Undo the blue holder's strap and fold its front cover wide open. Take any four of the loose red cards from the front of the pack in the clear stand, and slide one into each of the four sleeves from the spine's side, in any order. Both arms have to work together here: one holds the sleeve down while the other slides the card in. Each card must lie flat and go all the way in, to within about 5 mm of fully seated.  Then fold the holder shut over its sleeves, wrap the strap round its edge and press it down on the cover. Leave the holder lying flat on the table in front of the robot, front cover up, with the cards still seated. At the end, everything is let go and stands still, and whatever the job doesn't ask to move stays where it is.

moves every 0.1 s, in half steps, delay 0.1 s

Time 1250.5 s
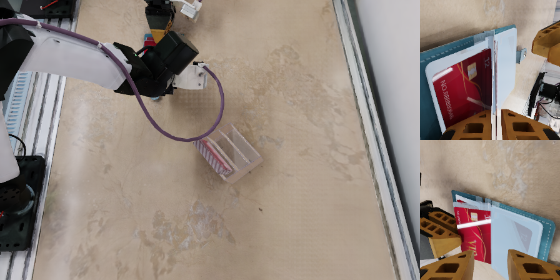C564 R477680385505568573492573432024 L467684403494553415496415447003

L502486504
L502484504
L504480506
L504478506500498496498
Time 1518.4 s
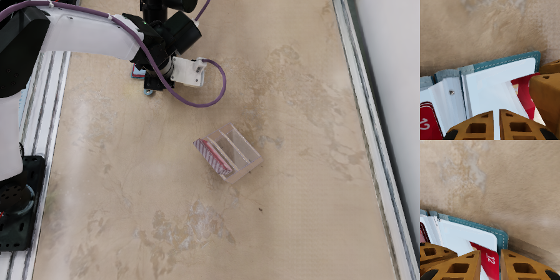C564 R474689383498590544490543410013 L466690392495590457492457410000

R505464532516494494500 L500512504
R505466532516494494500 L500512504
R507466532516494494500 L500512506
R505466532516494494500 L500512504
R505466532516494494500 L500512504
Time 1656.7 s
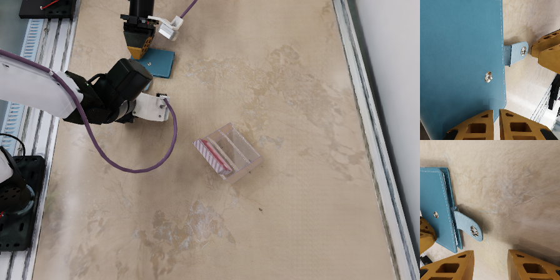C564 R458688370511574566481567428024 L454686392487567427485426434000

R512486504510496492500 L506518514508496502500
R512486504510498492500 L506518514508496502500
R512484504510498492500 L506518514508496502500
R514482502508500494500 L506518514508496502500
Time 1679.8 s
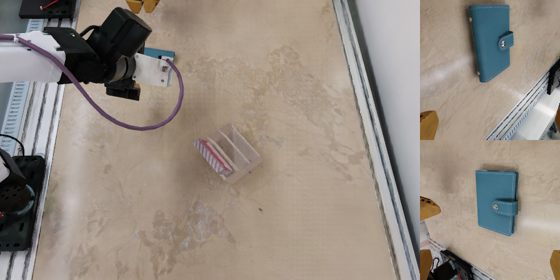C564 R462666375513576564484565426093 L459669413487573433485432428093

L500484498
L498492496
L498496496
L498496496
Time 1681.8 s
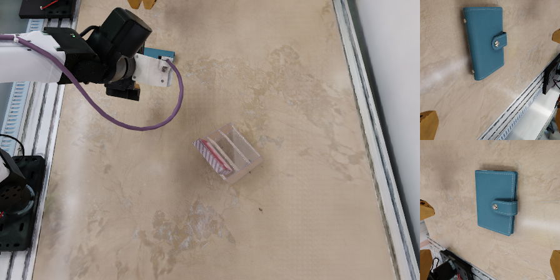C564 R462666375513576564484565426093 L459666413488572432486431429093

hold
hold
hold
hold
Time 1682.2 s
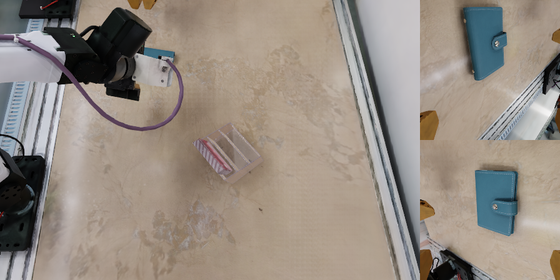C564 R462666375513576564484565426093 L459666413488572432486431429093

done
